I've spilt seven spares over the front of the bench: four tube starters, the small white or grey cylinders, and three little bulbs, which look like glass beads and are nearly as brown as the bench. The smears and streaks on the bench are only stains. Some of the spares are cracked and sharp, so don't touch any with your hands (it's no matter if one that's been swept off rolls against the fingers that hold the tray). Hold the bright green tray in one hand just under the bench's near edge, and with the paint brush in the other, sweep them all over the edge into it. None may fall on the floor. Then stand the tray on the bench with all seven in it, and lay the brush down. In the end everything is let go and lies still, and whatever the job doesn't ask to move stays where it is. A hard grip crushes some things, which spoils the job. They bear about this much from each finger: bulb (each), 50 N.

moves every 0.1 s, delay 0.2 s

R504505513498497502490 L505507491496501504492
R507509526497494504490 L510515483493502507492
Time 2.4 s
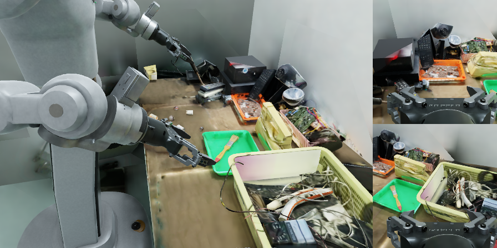C532 R504592372571558539548500412103e362548344 L503589513582558506507500400102e366546557

R514512547495488505474 L520524473488503511478e542522502
R518517559493485506479e579480413 L524533464484504515481e555524501
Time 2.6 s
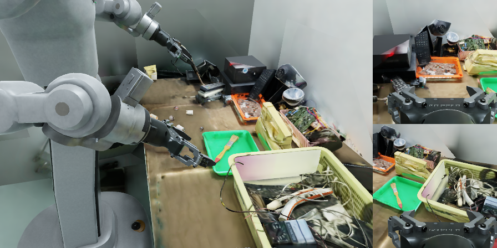C532 R505595376568562540551500414095e366550341 L504592509579562501506495400097e370549557

R519519565493483507460e621446386 L528534464484505516470
R512532564490481510463e650440406 L528537460483505517479
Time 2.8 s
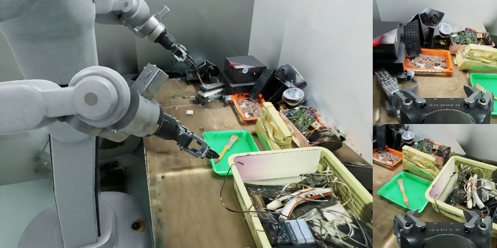C532 R510596388563564543558499418078e380548327 L509598501571570491504483401082e380554556

R512540558489482509474e643468456 L529538463484505517462e569496509
R515541552490485507490 L528541465485505517471e569488509
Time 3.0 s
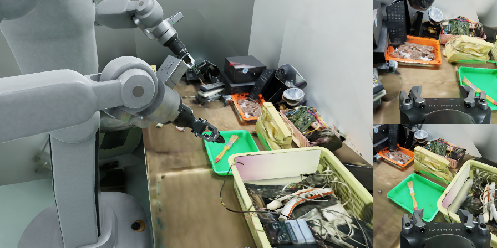C532 R513602402552571548567500426052e405540310 L514605491561576477502470405065e392557556

R517548548492488506491e603503515 L527545470486504516481
R518557546492488505492e592512527 L525547471487503515494
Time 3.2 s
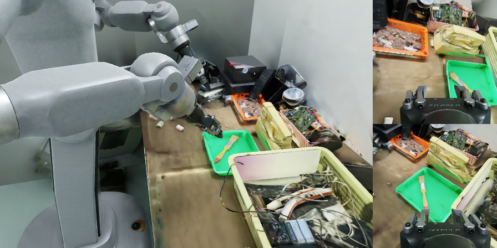C532 R514609411544576549574500433043e428536305 L519612482550579465502459409042e406556557

R518562540492490505490e574520533 L519546477491502512491
R516559536494492504494e556525536 L516544485495501508491
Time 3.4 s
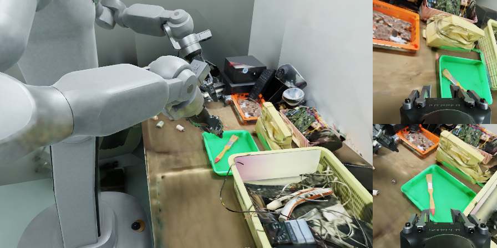C532 R517617419538579548578500438037e443539309 L524620474540580455504449414038e417555556

R512540523496495502495 L509534489497501506492
R506526513498497501500 L506524493498500504500e521495495
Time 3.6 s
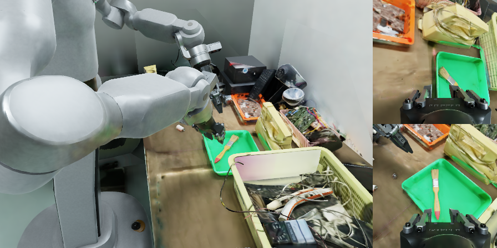C532 R520629427533582547582500443032e454543314 L528629470535580451506446416031e425555553

R503513507 L505511498
R501505502e507497502 L501505501
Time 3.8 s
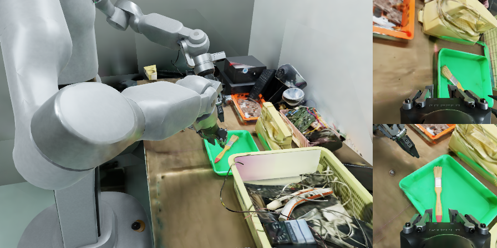C532 R521635430531583546583500445031e458546318 L529633468533580449507444417029e429555552

Re506495500
R502500498
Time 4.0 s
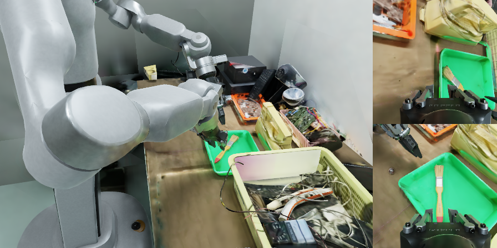C532 R521636431530583547584500445030e460547319 L529635468533580449508444417028e430554552

R501501498
hold
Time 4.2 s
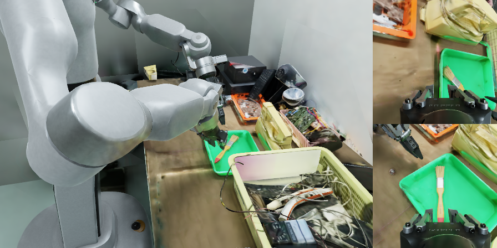C532 R521636431530583547584500445030e460546319 L529635468533580449508444417028e430554552

hold
hold
hold
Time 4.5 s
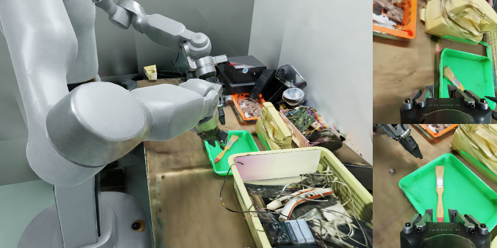C532 R521636431531583547584500445030e460546319 L529635468533580449508444417028e430554552

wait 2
R504509504 L500506493
R507517508 L500512486
R504518509 L501517482e515498494
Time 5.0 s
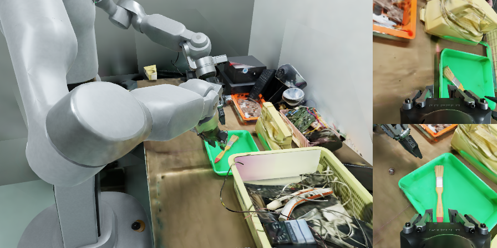C532 R522637430531583546583499445030e461547320 L530635467533580450508444417028e431554551

R502515507e514498508 L502521485e518495494
R501513505e515494505 L505518492
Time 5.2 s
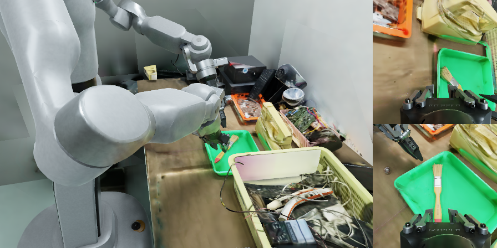C532 R524641432531583546583499445030e462548322 L529638463533579449508444418028e433554550

R502512502 L505516493
R500511502 L503509497e512493499
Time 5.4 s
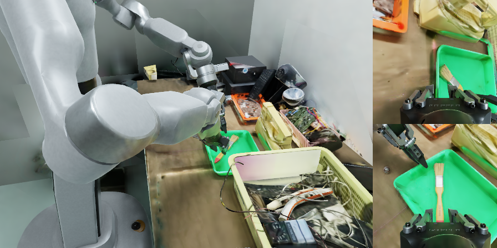C532 R524644433531583546583500445030e464548323 L531642461533580449508444417028e436554548

R500511503 L501504500e512487504
R499507503500499501470e507497503 L500501504501501500472
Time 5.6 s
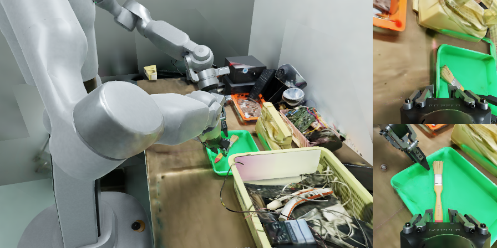C532 R524646433531583546583499445030e466548324 L531644459533579449508444418028e438553548

R497504502500499501470e507496502 L500502504501500500472
R499503498499500500481 L500502503500500500482
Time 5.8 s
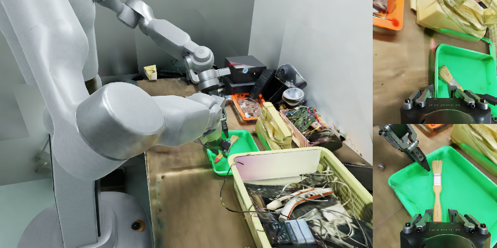C532 R524647434531583547584500445020e467547324 L532644459533580449507444418019e440552548

R498503498499500501484
R497503498499500501484
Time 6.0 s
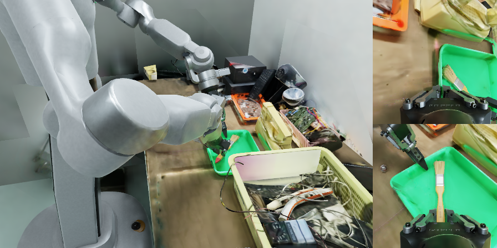C532 R525647434531583547584500445017e468547325 L531644460533580450508445417005e440551548

R497503498500500501484
R497503498
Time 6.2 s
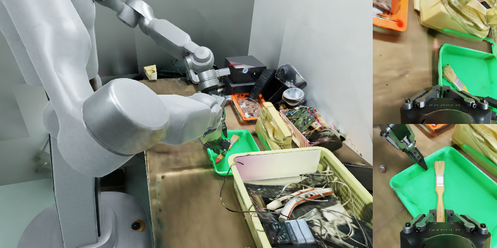C532 R525647434531583547584500445017e468547325 L531644460533580449508444417005e440551548

R498503498
R498503499
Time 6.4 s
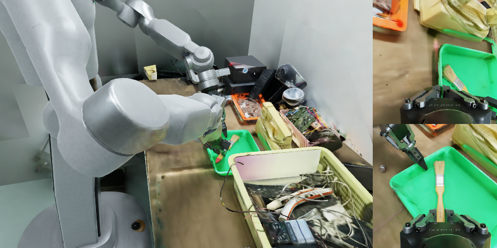C532 R525647434531583547584500445017e468547325 L531644460533580449508444417005e440552548

R498503499
R498502499
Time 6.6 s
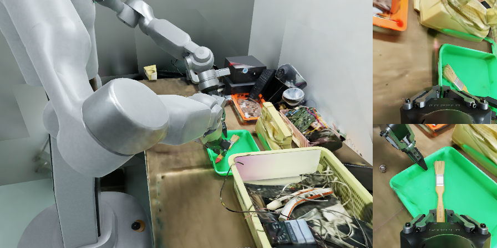C532 R525647434531583547584500445017e467547324 L531644460532580449507444417005e440552548

R498502498
R498503499
R498503499
R498502499
R498502498
R498502499
R498503499
R498503499
R498491499
R498479498
R500459500 L500486506
R502444505 L499475513e502477517
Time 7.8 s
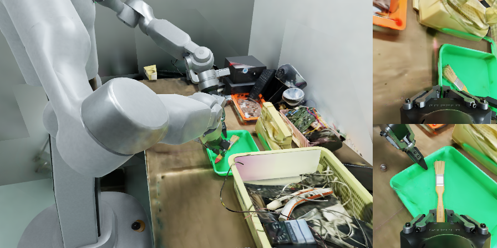C532 R524645432530584546583501445017e467545323 L531644459532579448507443418005e439551549

R504441508502499498490e508473489 L493468520e497470525
R504446507502499498490e513468491 L485472524
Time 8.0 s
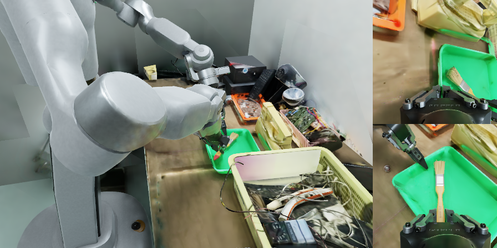C532 R523636432529584545583501445017e468542321 L531638461533579448508443418005e439548552

R503459505 L466487528
R503469504 L454497530501500501496
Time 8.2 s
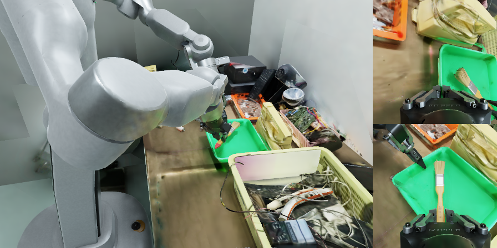C532 R523626433529584546583502445017e469536319 L530632466533579449508443418005e437542557

R501482504 L443504536
R502490504 L438504537501499501496e452470529
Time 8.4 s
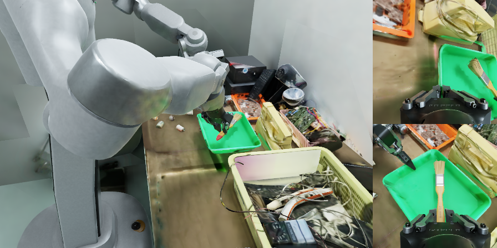C532 R523621433529584546584501445017e471533318 L522630473534579449508444418005e429538563

R501495504e510485501 L437504539e451466526
R501495504e512482501 L436504538
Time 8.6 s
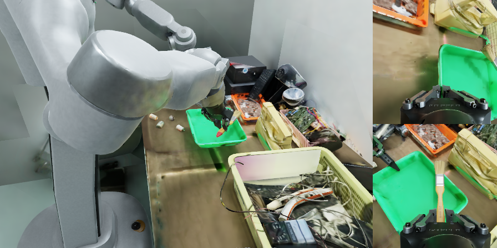C532 R524619433529584546584501445017e472531318 L511630482535579450509444418005e420533569

R503494502 L437504539500499501496
R502494503 L436505540
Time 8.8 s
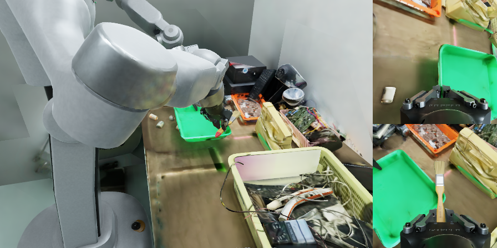C532 R523620433529584546584501445017e473529318 L499630490535579450509444418005e410526574

R502495503 L436505540
R502496502e511483502 L437504541500499502496
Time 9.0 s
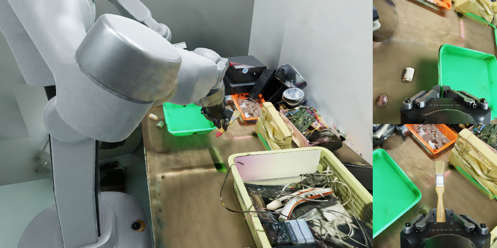C532 R524619433530584546584501445017e474528318 L487630498536579450509444418005e400518576

R501498501e513480503 L436505541
R503499498 L435506540501498502496
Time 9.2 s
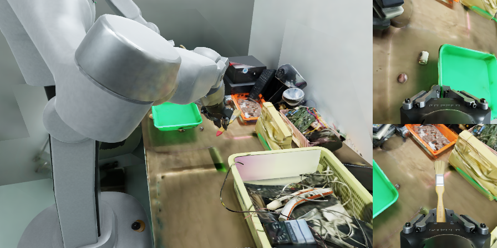C532 R523619434529583547584502445017e475526318 L476630507536579450510443418005e392510577

L433507537501498502496
L432507535
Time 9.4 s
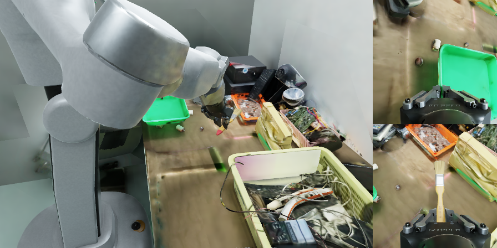C532 R524618434530583547584501446017e476524318 L464631515537579450511443418005e385502577

Re510484503 L428510530
Re512482504 L427513527501499503496
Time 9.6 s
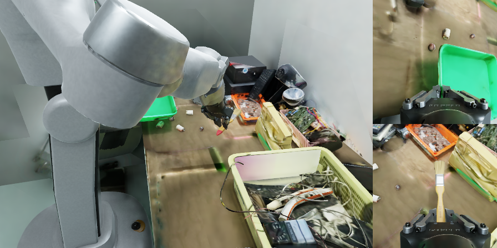C532 R524618434530583547584501446017e477523318 L451631521537578450511443419005e381495576

L430513518501499503496
L435513515
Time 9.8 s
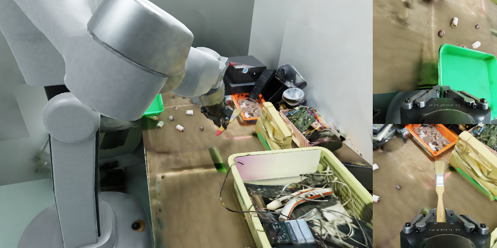C532 R524618433530583547584501445017e478521319 L438633526537578450511443419005e379491576

L450510510
Re509486504 L462508508e506497501
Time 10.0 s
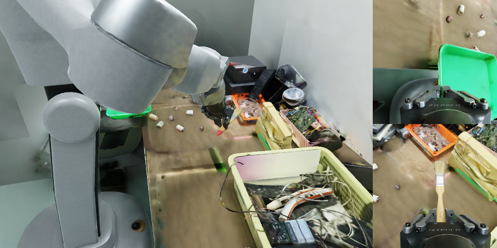C532 R524618434530583547584501446017e478520319 L426635529537579451512443418005e379489575

Re509487504 L480504505e506498501
L489503503
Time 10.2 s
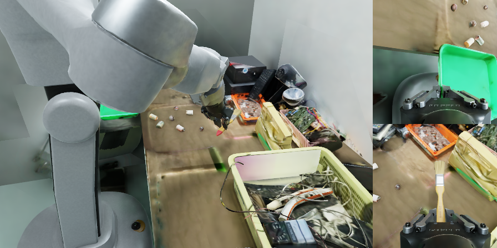C532 R524618434530583547584501445017e479518319 L419636530537579451512444418005e380488575

L497501502
L496502502
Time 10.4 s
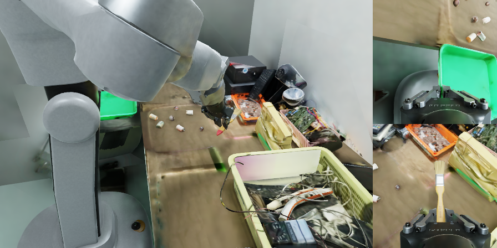C532 R524618434530583547584501446017e480517320 L418636531536579451512444418005e380488576

L496502501
L497501501
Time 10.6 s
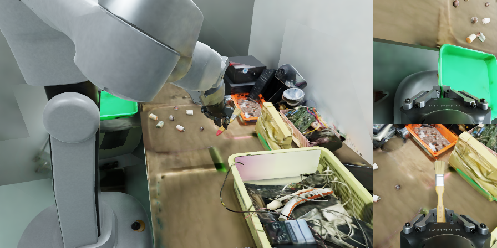C532 R524618434530583547584501446017e480517320 L418636531536579451512444418005e380488576

L497501500
L498501500
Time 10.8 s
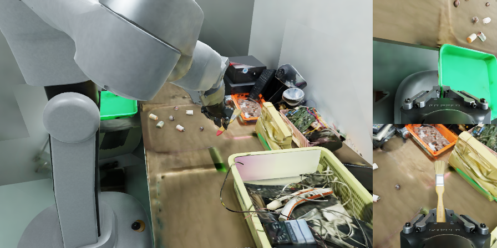C532 R524618433530583547584501446017e480517320 L417636531536580451513444418005e380488576

hold
hold
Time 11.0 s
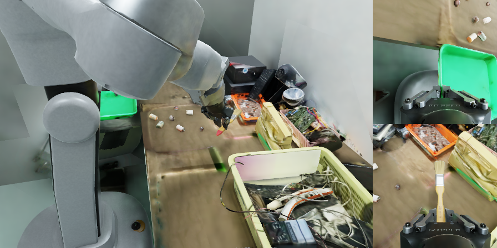C532 R524618434530583547584501446017e481517320 L417637531536580451513444418005e380488576

hold
L499515499
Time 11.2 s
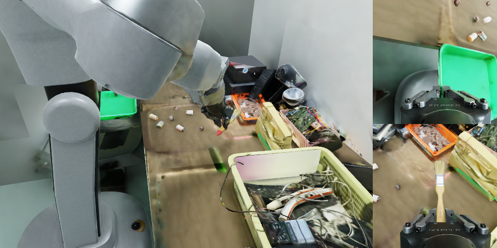C532 R524618434530583547584501446017e481517320 L417637531536580452513444418005e381489576

L498529498
L497544497500500502496
Re506491503 L496551500501500503496
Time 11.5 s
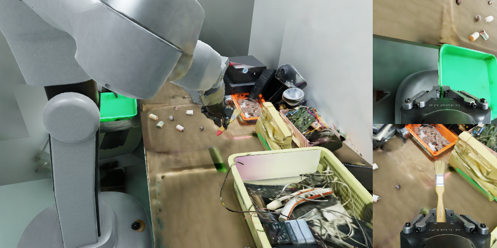C532 R524618434530583547584501446017e481516320 L417642530536579451513444418005e382494576

Re507489504 L497547500
L497540502501500502496
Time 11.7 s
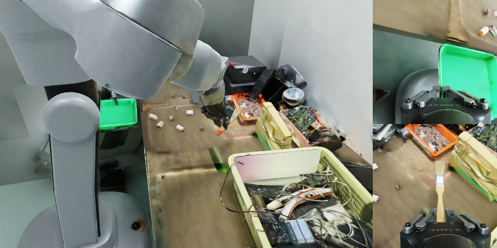C532 R524618434530583547584501445017e481515320 L416652529534580451514444418005e385503577

R499505507499494500490 L507526503
R498511515498488500490 L518515502
